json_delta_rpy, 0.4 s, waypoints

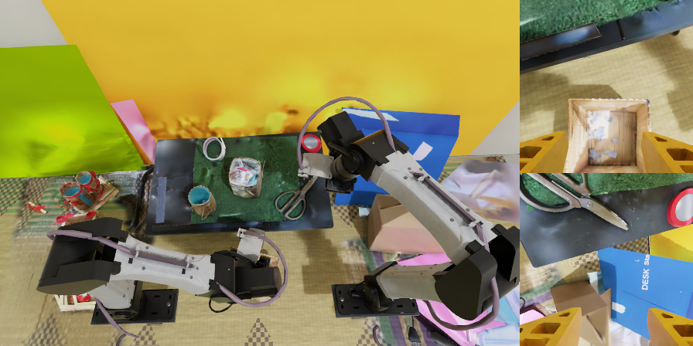R 265 -213 376, 42 -2 -91, 89 -16 42, 43. L 107 5 233, 63 -21 -75, -30 -95 2, 47. Camera -153 -20 1021, 56 0 -83, -2 -100 -1

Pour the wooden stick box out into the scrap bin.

{"right": {"position": {"x": 5.0, "y": -14.9, "z": 26.3}, "rotation": {"roll": 7.6, "pitch": -0.9, "yaw": -11.0}, "grip": 0.46}, "left": {"position": {"x": -26.7, "y": -27.7, "z": -40.5}, "rotation": {"roll": -2.1, "pitch": -5.0, "yaw": -0.4}, "grip": 0.49}}
